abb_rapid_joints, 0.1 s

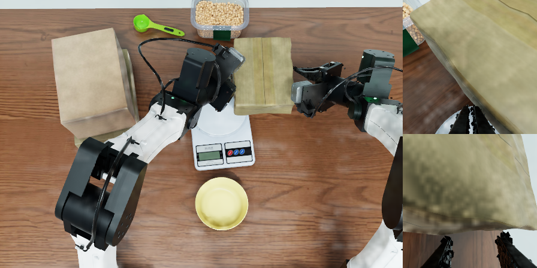R joints -5 113 64 5 -48 -98, 475 -181 115, 57 68 -47, 62 2 78, 29. L joints -26 116 74 4 12 13, 477 -16 113, 61 -51 -61, -67 -74 -5, 0. Camera 39 34 921, 35 2 -94, 0 -100 -2
T_ROB_R: MoveAbsJ [-4.9,112.7,64.1,4.9,-48.0,-97.9], vmax, fine, tool0;
T_ROB_R: g_MoveTo 29.4;
T_ROB_L: MoveAbsJ [-26.2,116.1,73.8,3.6,11.7,12.7], vmax, fine, tool0;
T_ROB_L: g_MoveTo 0.0;

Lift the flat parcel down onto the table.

T_ROB_R: MoveAbsJ [-6.6,117.6,69.3,3.5,-48.0,-97.4], vmax, fine, tool0;
T_ROB_R: g_MoveTo 29.3;
T_ROB_L: MoveAbsJ [-30.6,129.1,92.7,-1.6,23.3,-0.8], vmax, fine, tool0;
